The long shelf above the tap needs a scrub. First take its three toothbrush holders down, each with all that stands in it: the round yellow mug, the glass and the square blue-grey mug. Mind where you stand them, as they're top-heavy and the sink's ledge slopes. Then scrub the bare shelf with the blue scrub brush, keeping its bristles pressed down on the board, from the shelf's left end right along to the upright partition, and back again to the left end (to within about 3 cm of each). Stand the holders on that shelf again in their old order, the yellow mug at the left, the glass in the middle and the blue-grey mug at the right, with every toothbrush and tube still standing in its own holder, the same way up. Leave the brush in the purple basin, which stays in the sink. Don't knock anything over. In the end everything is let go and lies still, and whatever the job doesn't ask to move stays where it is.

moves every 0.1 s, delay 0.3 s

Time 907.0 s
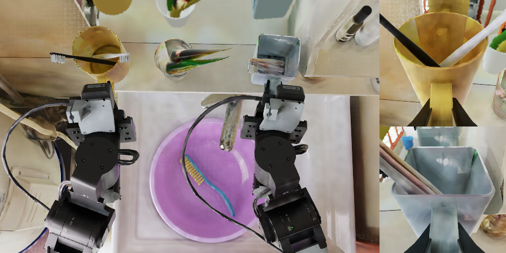C580 R536687301510529595599499490017 L462681298492531595600499508015

R500528510495499498490 L502545510492501502490
R499523509496499499490 L502541509492501502490
R499521508496499499490 L501538507492501502490
R500522508496499499490 L501535506493501502490
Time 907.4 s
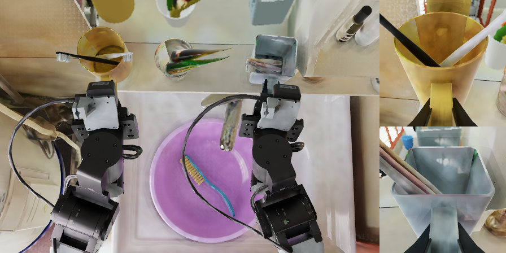C580 R536692303510529595600499490017 L462687300492533594600499509015

R500520507496500499490 L500535506493501502490
R500517507497500499490 L500532505493501501490
R500514507 L500528504494501501490
R501513506497500499540 L500526504494501501540
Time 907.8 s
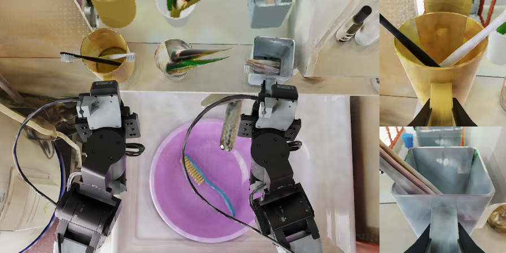C580 R536695303510530595600498490017 L463691301492534594600500509015

R501513506497500499540 L500526504494501501540
R501513506497500499529 L500525503494501501530
R500512505497500499500 L500523503494501501505
R500512505496499499500 L501517503495501501500
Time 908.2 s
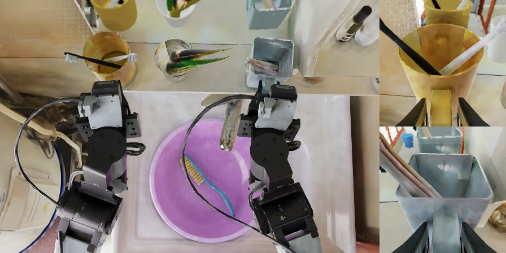C580 R535696303510530595600499490029 L463692301492534594600500509028

R499512505497499499500 L501512502497501501500
R499508503 L501512502497501501500
R498504501 L501510502
R499502500 L501505502
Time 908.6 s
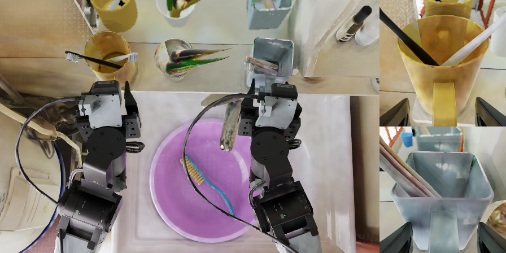C580 R536697304510531595599498490058 L462695302493537593600500508057

L501504502
L501503502
hold
hold
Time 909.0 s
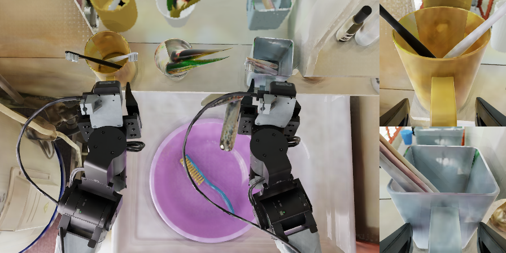C580 R536698305510532594600498490058 L462697302493538592600501507057

L500498500
L500498500
L500498500
L500498500
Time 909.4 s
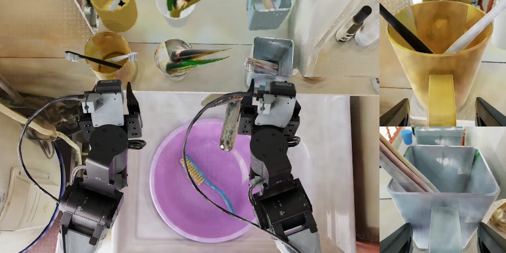C580 R536698305510532594600497491058 L463698302493539592600501507057

L500498500
L500498500
L500498500
L499498500
R499497494 L500494493
R498494487 L500491487
R496487474 L501483475
R497476462 L502474463
